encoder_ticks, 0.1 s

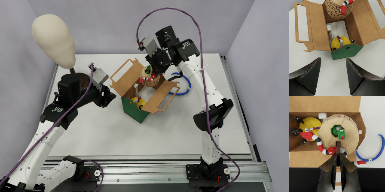R joints 29 118 139 -76 -11 -23, 399 -59 287, 41 45 -80, 80 -59 9, 7. L joints -19 57 60 -26 27 11, 281 138 290, 64 -68 -36, -73 -68 -2, 49. Camera -154 3 952, 53 -1 -85, -1 -100 1
2375,3388,3634,1183,1925,1791,7,1835,2697,2728,1754,2351,2176,49

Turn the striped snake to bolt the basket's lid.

2368,3409,3636,1179,1895,1731,0,1836,2695,2744,1720,2336,2169,50
